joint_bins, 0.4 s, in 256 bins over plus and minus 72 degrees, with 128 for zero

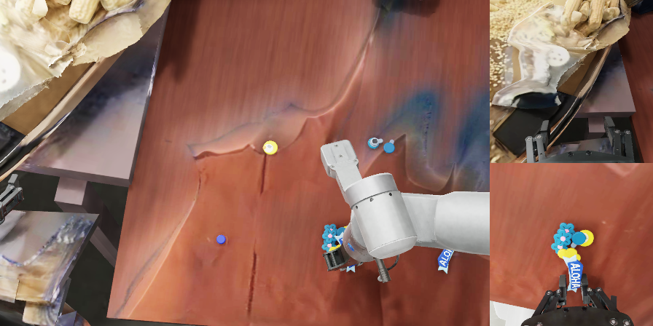R joints 63 49 -98 -110 142 26 -67, 298 -156 41, 0 1 -100, 11 -99 -1, 18. L joints 4 15 -21 -116 13 54 -51, 464 314 201, 78 -23 -57, -29 -96 -1, 70. Camera 119 36 1151, 30 -6 -95, -19 -98 0

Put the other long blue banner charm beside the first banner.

135 138 124 128 64 187 184 20 128 128 128 128 128 128 128 255
